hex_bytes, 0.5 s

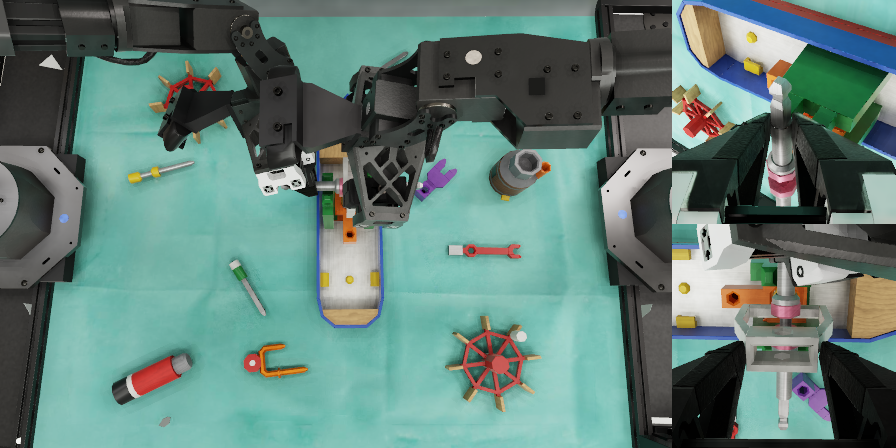R 20 507 154, -25 97 -2, -1 2 100, 39. L -40 559 158, 26 83 -49, -2 51 86, 11. Camera 687, -1 98 19, 100 1 0

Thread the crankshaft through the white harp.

800800800800800800A428027FB813800800800FFF
